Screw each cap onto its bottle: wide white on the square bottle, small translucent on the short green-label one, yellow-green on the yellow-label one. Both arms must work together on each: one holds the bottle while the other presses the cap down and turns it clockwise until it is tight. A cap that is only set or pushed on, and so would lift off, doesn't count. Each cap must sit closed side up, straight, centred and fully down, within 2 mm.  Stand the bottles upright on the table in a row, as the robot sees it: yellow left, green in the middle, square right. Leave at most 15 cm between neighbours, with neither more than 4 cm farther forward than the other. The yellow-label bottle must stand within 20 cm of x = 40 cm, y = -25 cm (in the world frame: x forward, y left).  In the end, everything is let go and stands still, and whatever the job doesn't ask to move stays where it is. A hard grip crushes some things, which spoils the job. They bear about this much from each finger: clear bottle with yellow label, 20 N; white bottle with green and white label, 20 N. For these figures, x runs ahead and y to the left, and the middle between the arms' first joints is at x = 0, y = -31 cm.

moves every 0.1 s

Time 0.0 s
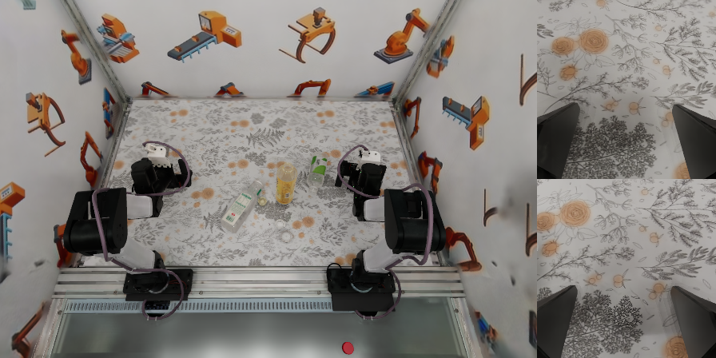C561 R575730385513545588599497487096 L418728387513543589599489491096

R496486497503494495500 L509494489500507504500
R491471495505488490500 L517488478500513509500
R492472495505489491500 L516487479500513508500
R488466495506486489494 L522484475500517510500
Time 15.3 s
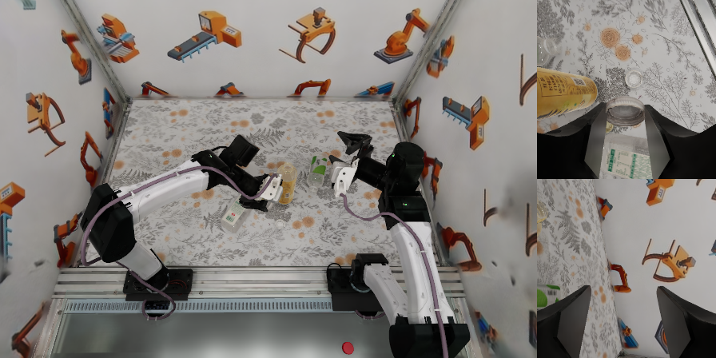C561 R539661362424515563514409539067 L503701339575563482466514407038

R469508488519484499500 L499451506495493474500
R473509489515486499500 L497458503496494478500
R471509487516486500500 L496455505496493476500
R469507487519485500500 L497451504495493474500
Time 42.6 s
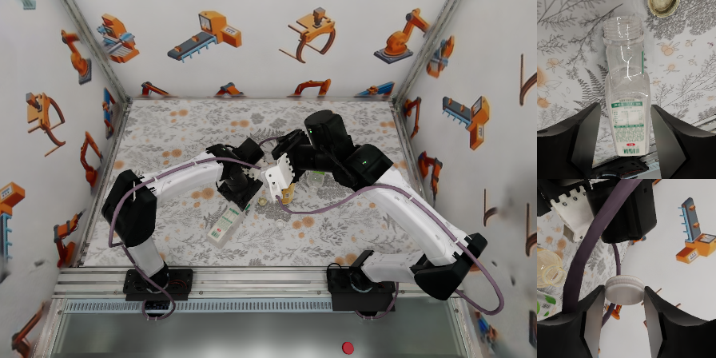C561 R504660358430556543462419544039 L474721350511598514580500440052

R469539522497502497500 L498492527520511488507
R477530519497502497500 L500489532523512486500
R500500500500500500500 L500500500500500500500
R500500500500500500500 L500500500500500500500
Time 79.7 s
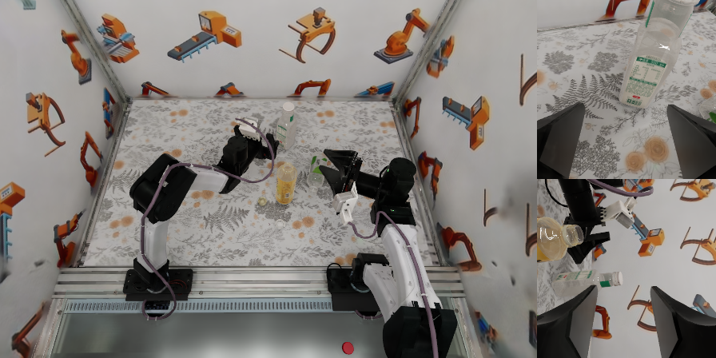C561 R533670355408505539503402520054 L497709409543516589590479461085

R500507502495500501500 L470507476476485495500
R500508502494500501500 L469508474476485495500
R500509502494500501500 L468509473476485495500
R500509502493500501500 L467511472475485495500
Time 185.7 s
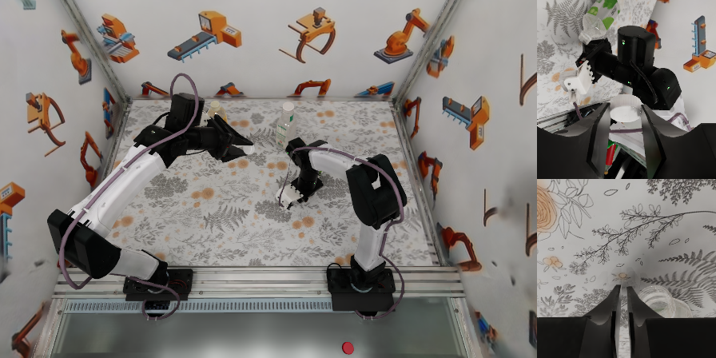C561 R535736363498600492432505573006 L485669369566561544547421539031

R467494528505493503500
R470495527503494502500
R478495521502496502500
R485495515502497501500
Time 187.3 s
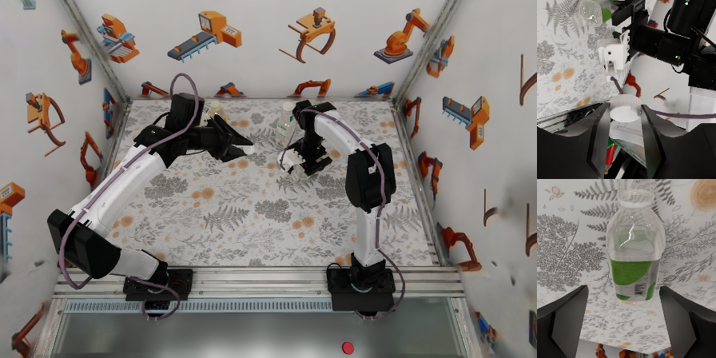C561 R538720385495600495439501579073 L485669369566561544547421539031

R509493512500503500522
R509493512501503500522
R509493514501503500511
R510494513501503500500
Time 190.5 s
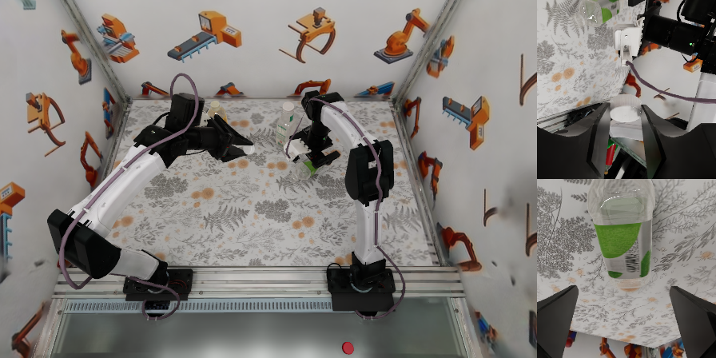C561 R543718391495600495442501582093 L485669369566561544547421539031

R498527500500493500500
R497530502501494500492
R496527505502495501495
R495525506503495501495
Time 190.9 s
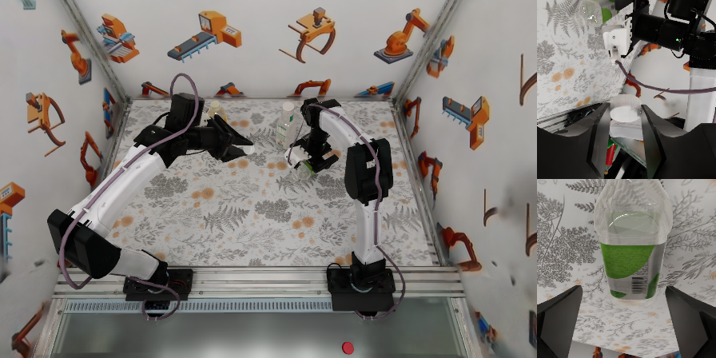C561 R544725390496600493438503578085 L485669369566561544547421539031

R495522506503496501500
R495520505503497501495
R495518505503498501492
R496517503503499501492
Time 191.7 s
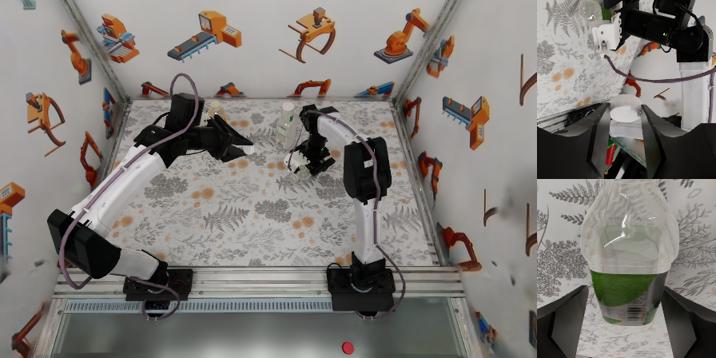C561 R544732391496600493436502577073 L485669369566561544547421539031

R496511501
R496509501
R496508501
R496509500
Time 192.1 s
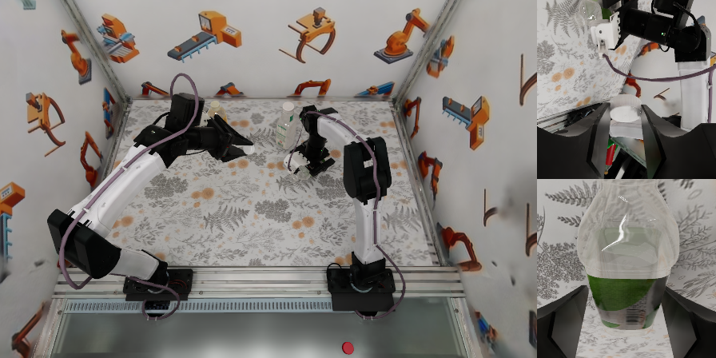C561 R544732391496600494436502577073 L485669369566561544547421539031

R497507501
R497505501
R498505500
R498505500
R498505500
R497505500
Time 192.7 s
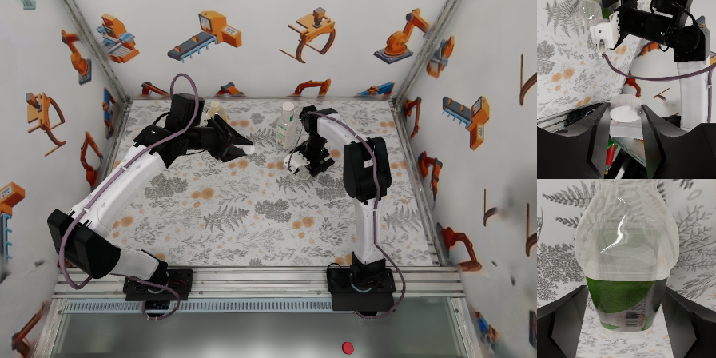C561 R544733391495600494436501577073 L485669369566561544547421539031

R497505500
R498504500
R499503500
R499503500
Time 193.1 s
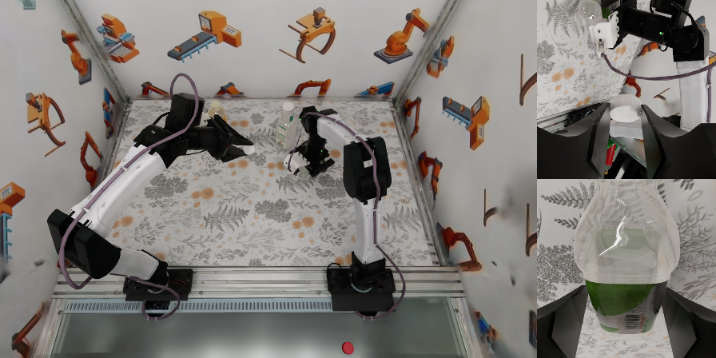C561 R543733391495600495436501577073 L485669369566561544547421539031

R498503500
R498503500
R498503500
R498503500
R498503500
R499502500
hold
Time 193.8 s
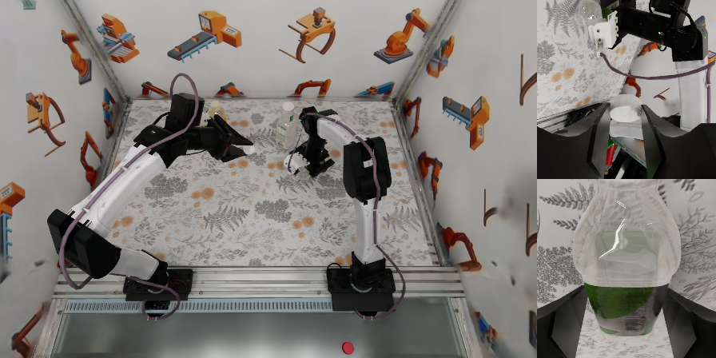C561 R543734391495600495436501577073 L485669369566561544547421539031

R499501500500500500495
R499501500500500500495
R499501500500500500492
R499501499500500500492
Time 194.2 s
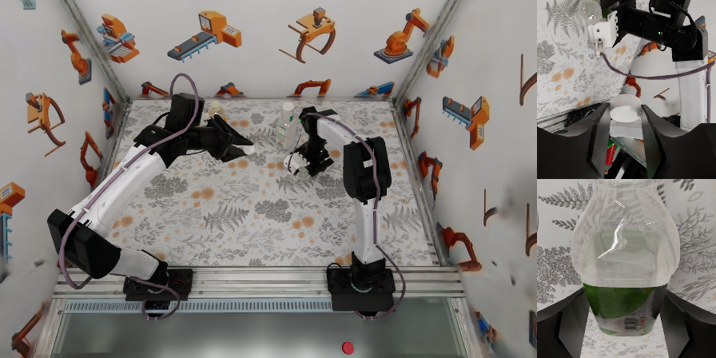C561 R543734392495600495436501577064 L485669369566561544547421539031

R499501499500500500492
R499500499500500500492
R499500500500500500492
R499499500500500500493
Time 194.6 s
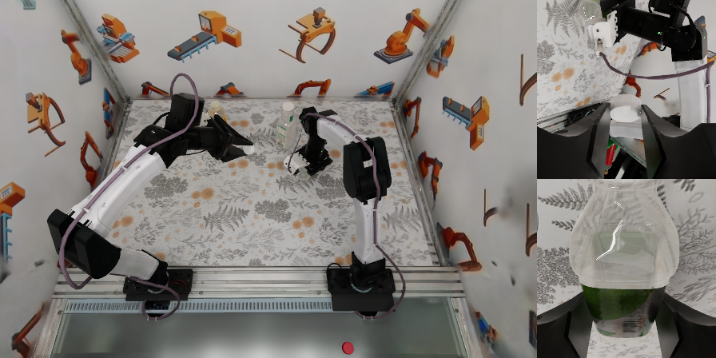C561 R543734391495600495436501577055 L485669369566561544547421539031

R499499500500500500494
R499499499500500500495
R499499500500500500495
R499499500500500500506
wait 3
R498483499501500501500
R497467499502501502500
R494458498504502506500
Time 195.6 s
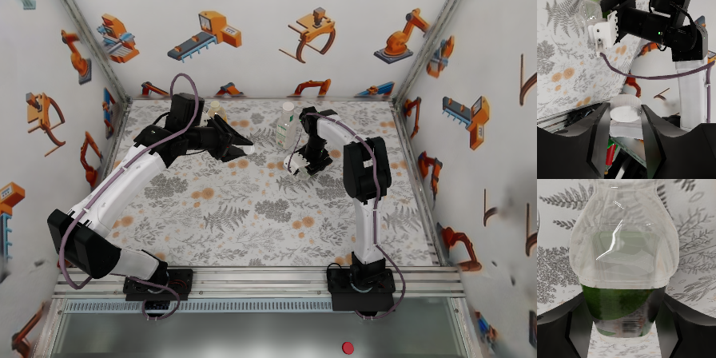C561 R543733391495600495436501577054 L485669369566561544547421539031

R491450498507504510500
R487451496511506516500
R484453494513509520500
R481462494515510523500
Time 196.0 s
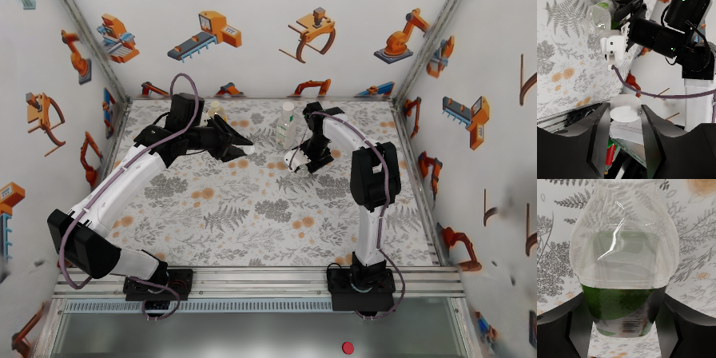C561 R541725389485599502439489579054 L485669369566561544547421539031

R477467500517511524500
R476469505518512526500
R476466509520512527500
R475463511521512527500
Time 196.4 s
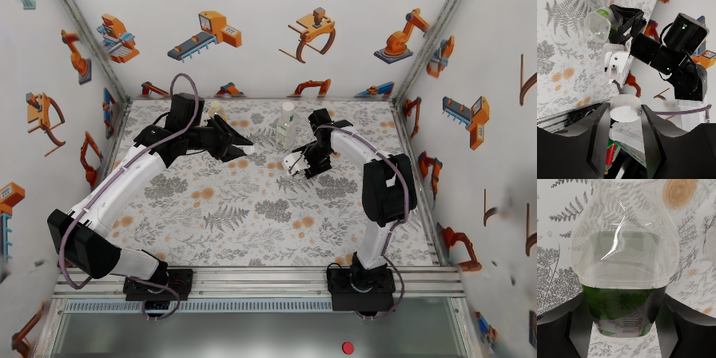C561 R536723384469594514451472582054 L485669369566561544547421539031

R475460513522512528500
R475458514523511528500
R474457514523511528500
R474456514523511529500
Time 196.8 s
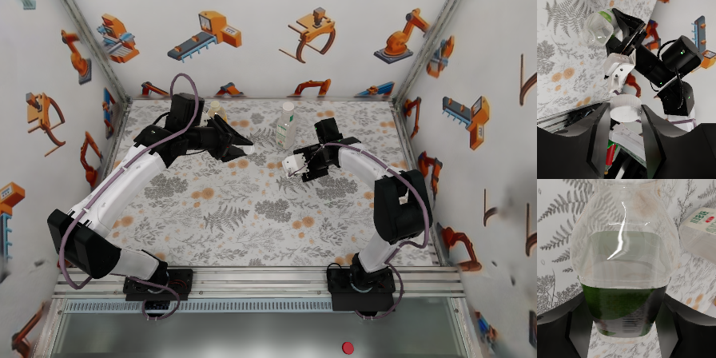C561 R532720383455584531468453582054 L485669369566561544547421539031

R473454515524510529500
R472452515525510529500
R471449514525509529500
R471446514526509530500
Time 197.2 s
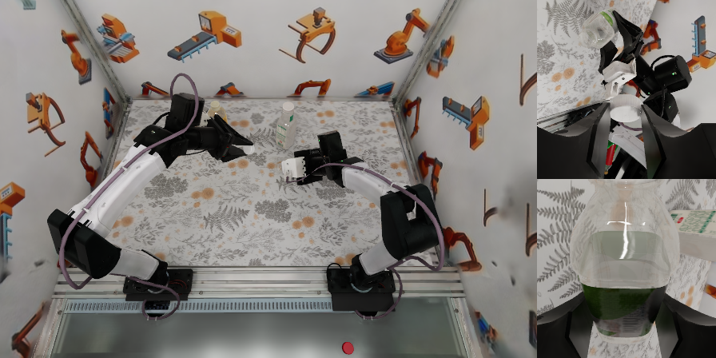C561 R527719382445569547488438577054 L485669369566561544547421539031

R472443514526509530500
R473441514527509530500
R475439514528510530500
R478437514528512529500
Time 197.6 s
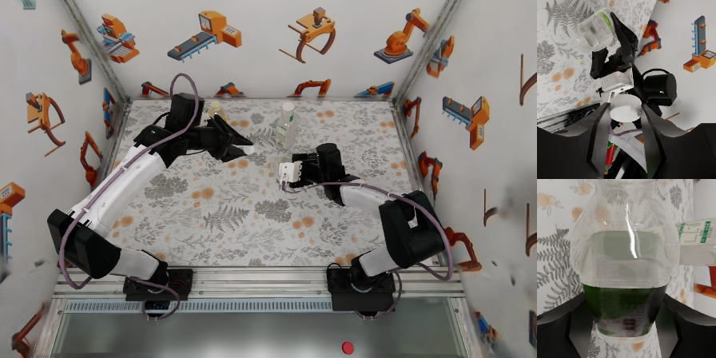C561 R520716382438550560508428569055 L485669369566561544547421539031

R481434514529513530500
R482431513530513530500
R484432512529513531500
R486437510527513529500
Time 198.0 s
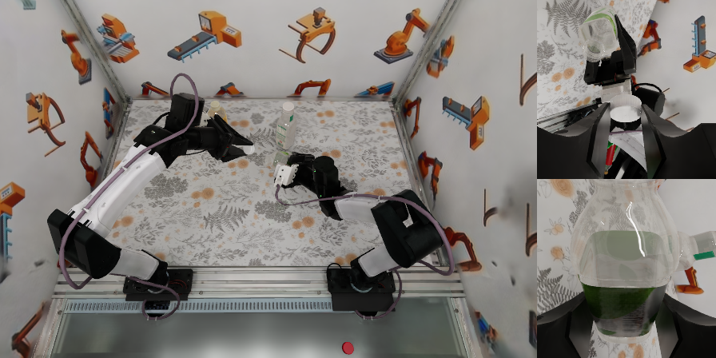C561 R513710382436527572528421554054 L485669369566561544547421539031

R488441508525512528500
R490441506522511524500
R492441503520509522500
R494442501516507518500
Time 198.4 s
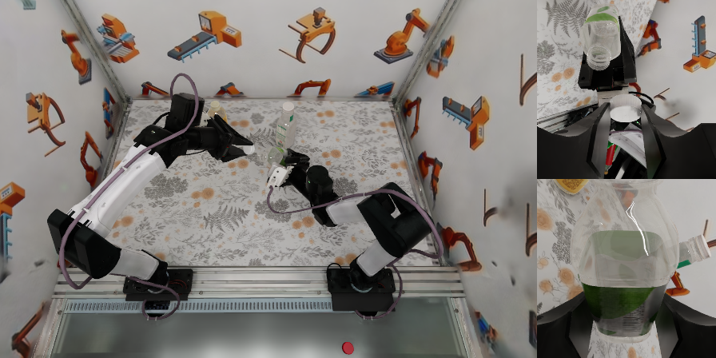C561 R508704383439510579542420542054 L485669369566561544547421539031

R494448499513505514500
R497457500510504511500
R499458502510503511500
R502458503510503511500
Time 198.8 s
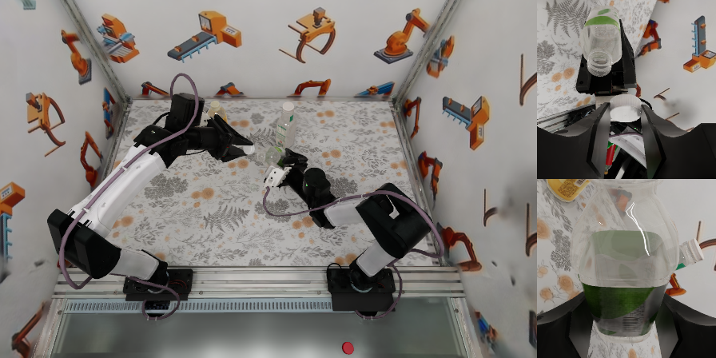C561 R506702382441508580544420540054 L485669369566561544547421539031

R501458503510502511500
R501458503510502511500
R500458503510502511500
R500458503511502511500
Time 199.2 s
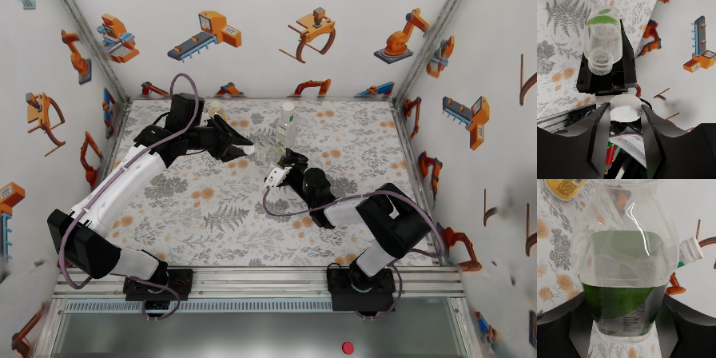C561 R507702382441508581545420540054 L485669369566561544547421539031

R500458503511501510500
R500458502511501510500
R499458502511501510500
R499458502511501510500
R499458502511501511500
R499458502511501511500
R499458502511501510500
R499458502511501510500
R499458502511501510500
R499458502511501510500
R499458502511501511500
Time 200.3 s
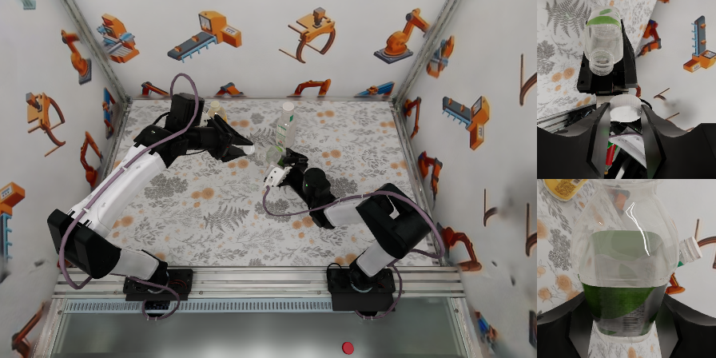C561 R507701382442506581545420539054 L485669369566561544547421539031

R499460502510501510500
R499466502508501509500
R499473503507500507500
R499475503506500507500
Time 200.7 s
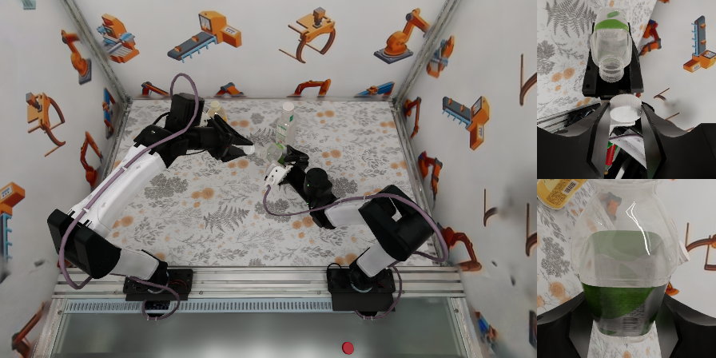C561 R507698382442502581548420537054 L485669369566561544547421539031

R499475503506500506500
R499476503506500506500
R499476503506500506500
R499476503506500506500
R499476503506500506500
R499476503506500506500
R499477503506500506500
R499482502504500505500
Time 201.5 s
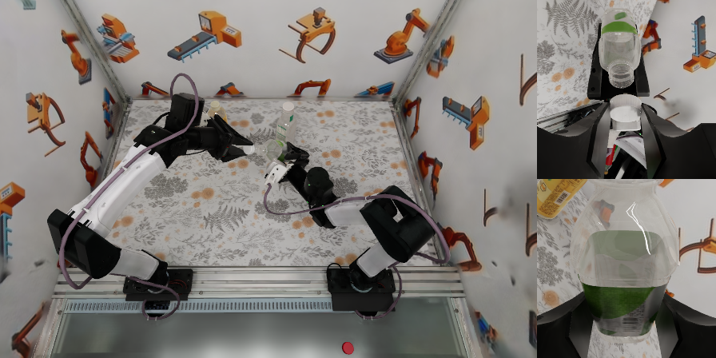C561 R506693383442497581551421533054 L485669369566561544547421539031

R499490500502500503500
R500496500
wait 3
L502502502
L504503503
L506504505499501500490
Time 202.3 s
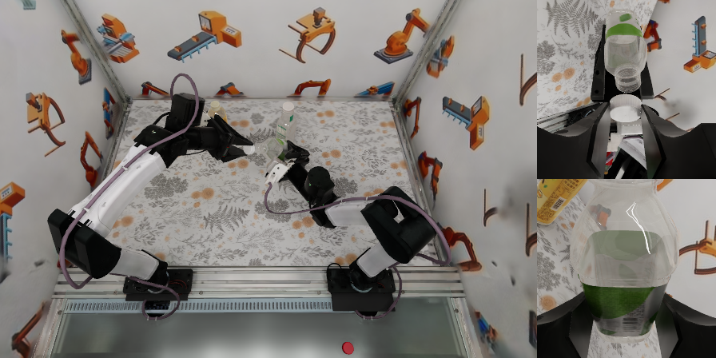C561 R506692383442495581552421533054 L485669369565562544547421540031

L507504505
L506503505
L505501504500500499490
L504498504
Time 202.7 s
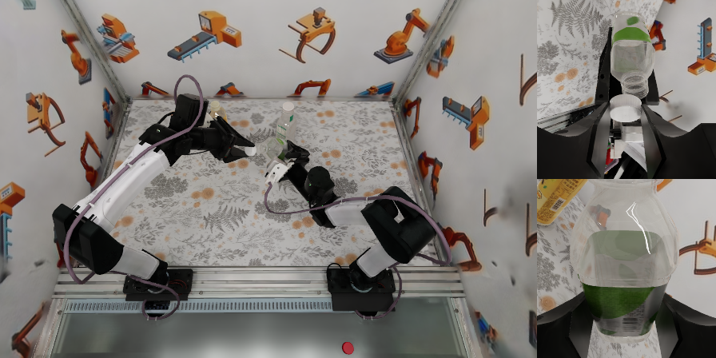C561 R506692383442495581552421533054 L486672370565564542548423542031

L504497504
L504497503
L504496503
L503495503
L503495503
L503496503
L503495503
L503495503
L503495503
L503495503
L503495503
L503495503
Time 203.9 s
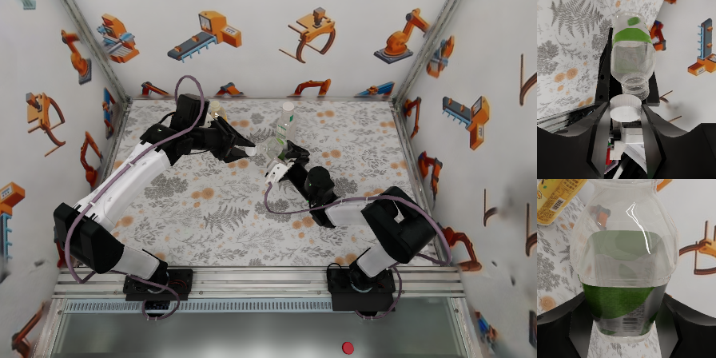C561 R506692383442495581552421533054 L486672370565564542548423542031

L503496503
L502497502
L501498501
hold
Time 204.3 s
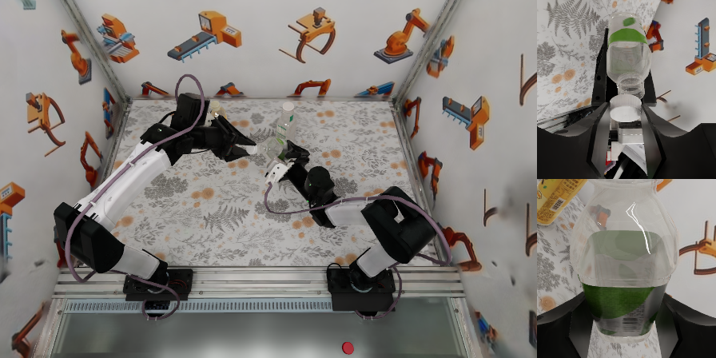C561 R506692383442495581552421533054 L487671370565563543548422541031

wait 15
L502499501501501500490
L505497502
L506497502
L506500502
L504504503499501501490
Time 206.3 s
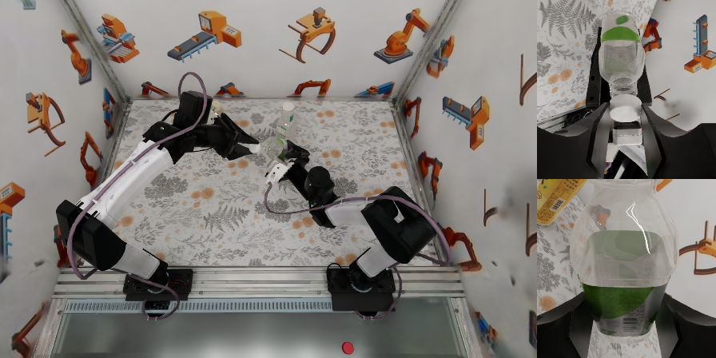C561 R506692383442495581552421533054 L489670371566562542548422540031

L503504503
L503505503
L503506502
L502505501
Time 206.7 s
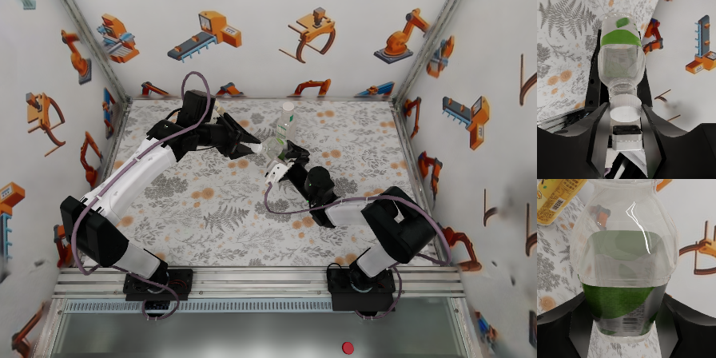C561 R506692383442495581552421533054 L490671372566563541548422540031

L503506502499501501490
L504507503
L503506502
L504506503498501501490
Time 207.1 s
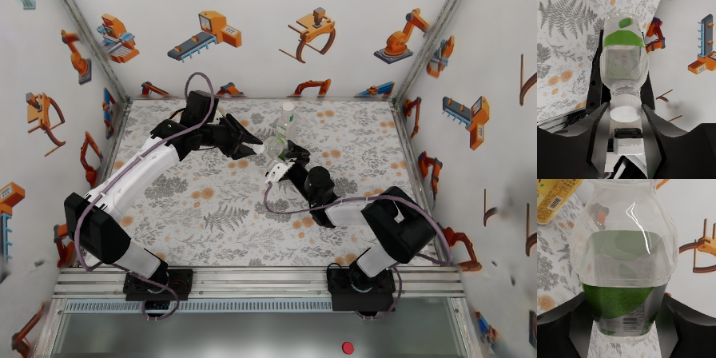C561 R507692383443495582553421532054 L492673373566563540549423540031

L503506505
L502506504
R499501499 L501506503498500502490
R499501499 L502507503
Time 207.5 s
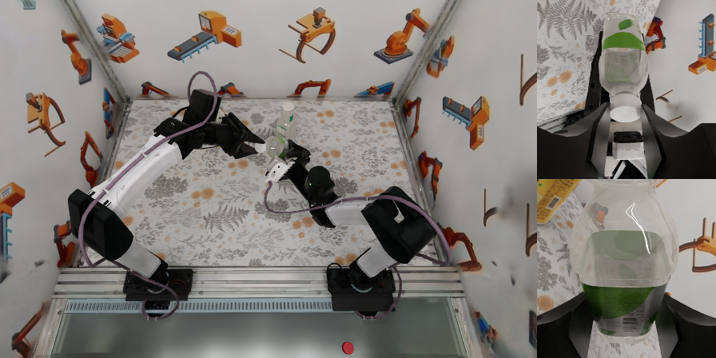C561 R507692383444495583553422531054 L493673374566564539549423541031

R499501499 L502508503
R497501498 L502509502
R496501497 L504511502497501502490
R496501497 L503511502497501502490
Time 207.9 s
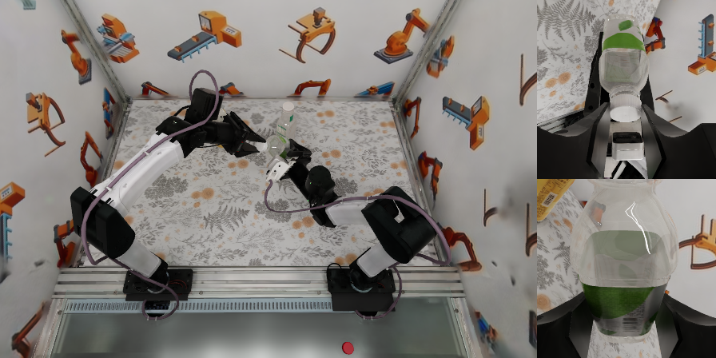C561 R508692384445495584554422530054 L494673375566564539550423541031

R495501497 L504513503497501502490
R492501495501496499500 L500500500500500500490
R492501495501496499500 L500500500
R491500495501495499500
R491500495501495499500
R491500495501495499500 L500500500499501501490
R491501495501495499500 L501501500498501502490
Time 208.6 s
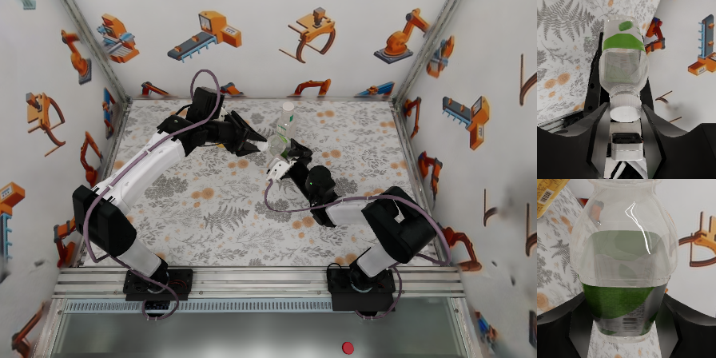C561 R509692384446495584554422530054 L494673375566564539550424541031

R491501495501495499500 L502502501498502504490
R492502495500496499500 L502504501499504505490
R492502495500496499500 L503505502505509507490
R491502495500495499500 L504505502511513509490
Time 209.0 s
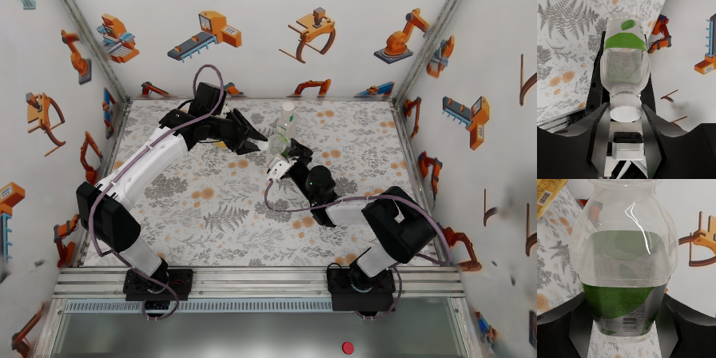C561 R509691385446494584555422530054 L495673375565567536555426538031

R491502495500495498500 L504505503515516510490
R491502495500495498500 L504506503518518511490
R491502494500495498500 L504506502519518512490
R491502494500495498500 L504506502519519512490
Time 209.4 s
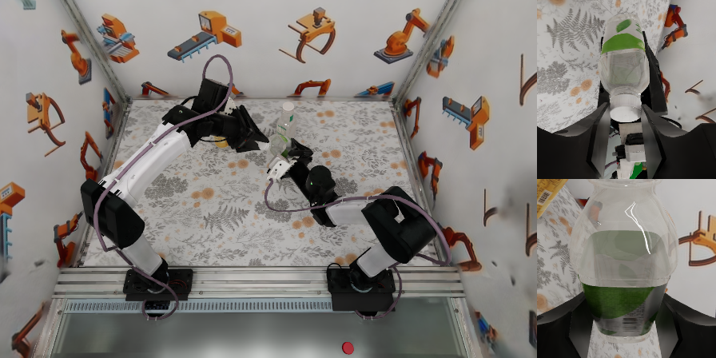C561 R509691385447494584555422530054 L496673376564567537567427516031

R491502494500495498500 L505506502519519512490
R491502494500495498500 L505506502519520512490
R490502494500495498500 L505507502520520512490
R490502494500495498500 L506507502520520512490
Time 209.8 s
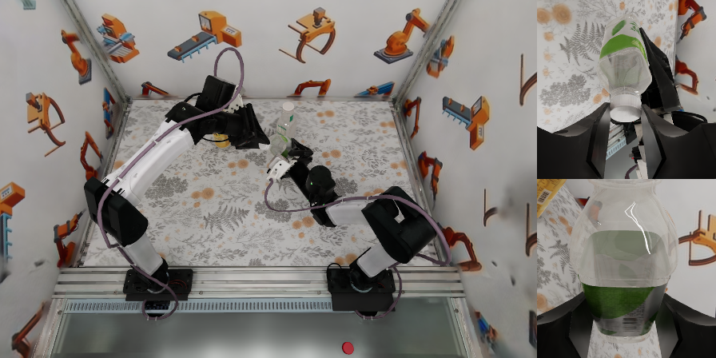C561 R509691385447494585555422530054 L496673376564568537575434492031

R491502494500495499500 L507508503520520512490
R491502495501495499500 L508508503520521512490
R490501494501495499500 L508508503520521512490
R490501494501495499500 L508508502520521512490
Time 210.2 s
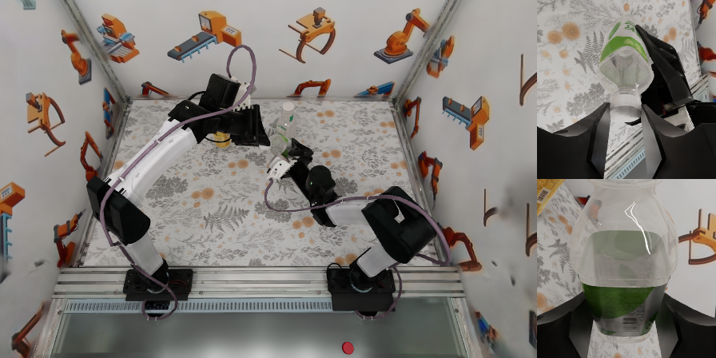C561 R510691385447495585555422529054 L497672376563567538578446468031

R490501494501494499500 L508509502520521512490
R489501494501494499500 L508510502520522513490
R489501494501494499500 L509510502520522513490
R489501494501494499500 L509510502521522512490
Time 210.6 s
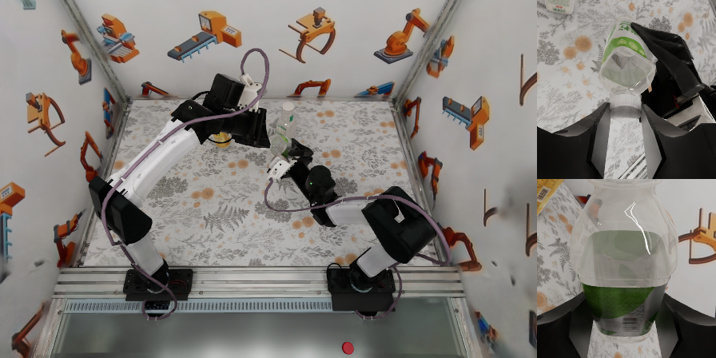C561 R510692385448495585555422530054 L498672376562568539575462446031

R489500494501494499500 L509510502521522512490
R489500494501494499500 L500500500500500500490
R489499494501494500500 L500500500500500500490
R489498494502494500500
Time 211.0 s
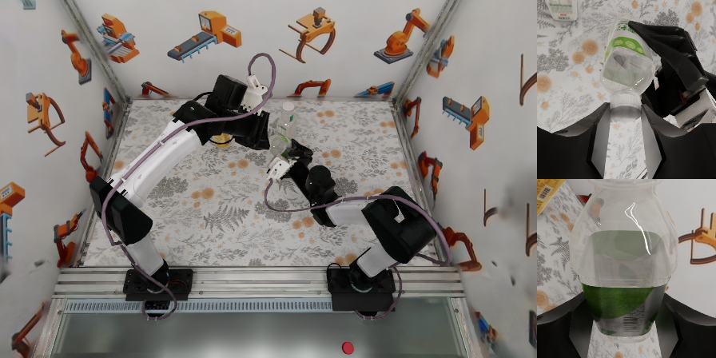C561 R510692385447496585554422530054 L498673376562568539573470438031

R490498494502495500500
R490498494502495500500
R490498494502495500500 L502500500505505502490
R490498494502495500500 L502499500510510505490
R490498494502495500500 L502499499515515508490
R490498494502495500500 L502499499518519510490
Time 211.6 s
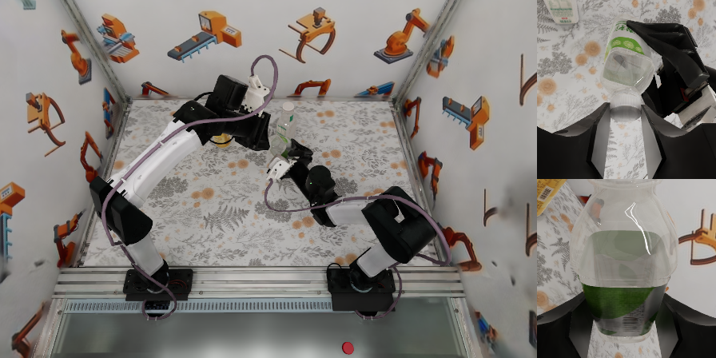C561 R509692385447496585554422530054 L498673376562568539569475432031

R491499495501495500500 L502499498520520512490
R491499495501495500500 L501498498522521512490
R491499495501495500500 L501499498522522512490
R491499495501495500500 L501498498522522512490
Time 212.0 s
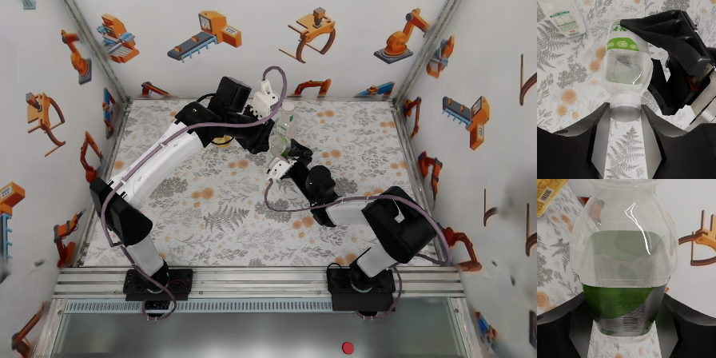C561 R509692385446496584554422530054 L498672375562568539558493419031

R491499495501496500500 L501498498523522512490
R492500495501496499500 L500499498523522513490
R492500495501496499500 L500499497523523513490
R492500495501496499500 L499499497523523513490
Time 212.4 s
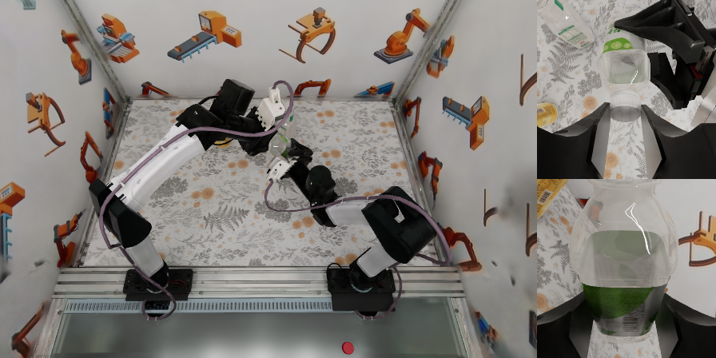C561 R509691385447494584555422529055 L498672374562568540545510412031

R491501495500496499500 L500500500500500500490
R491505495499495499500 L500500500500500500490
R491507495498495498500
R492506495498496498500
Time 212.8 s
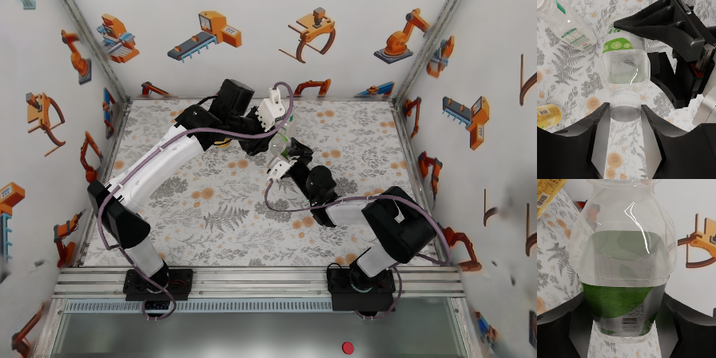C561 R509690385446493584555422528055 L498671374562567540545512411031

R492506495498496498500
R492507495498496498500 L501501500500501500508
R492507495498496498500
R492506495498496498500
R492506495498496498500
R492507495498496498500
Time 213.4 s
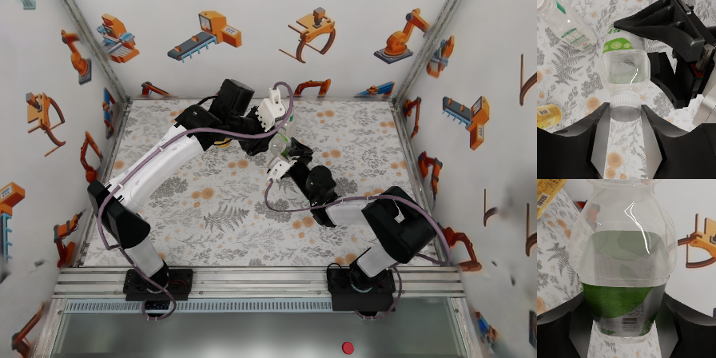C561 R509690385446493584555422528055 L498671374562567540545512411031

R492507495498496498500 L501501500500501500524
R492506495498496498500 L500501500500501500524
R495506497498498498500 L500501500500500500514
R508506505498504499500 L499502499
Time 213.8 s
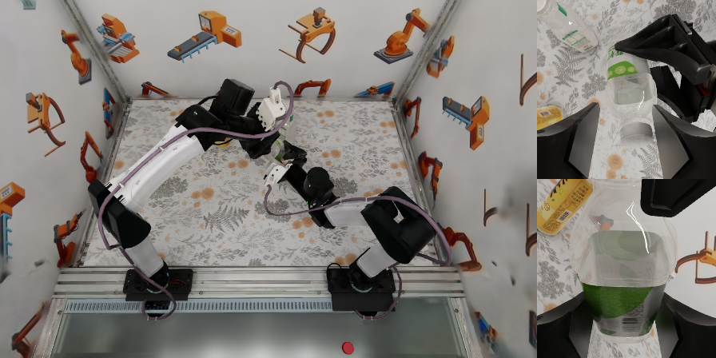C561 R503690381438493578552421534055 L499671375563567541545512411055

R513506508498506499500 L499502498
R514506508498507499500 L498502498
R518510511498508499500 L489494492499501501505
R523514514498508499500 L479485486499501501505
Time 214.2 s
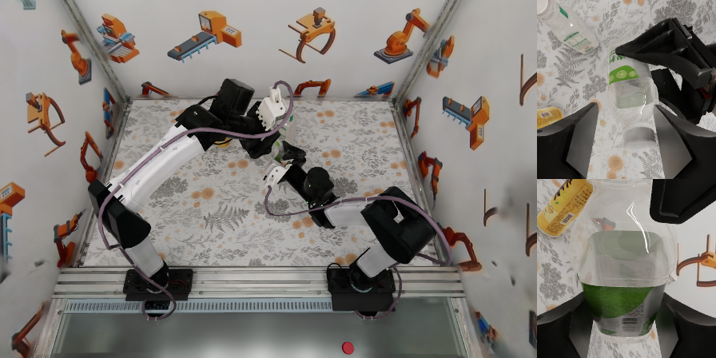C561 R503690380436492577551421534055 L499670375563566541545512411058

R526517516498508499500 L469476481498499501500
R528523518497509499500 L461467475497498500500
R525527515495509498500 L464467477498498499500
R512530514493510501500 L463472479494495497500
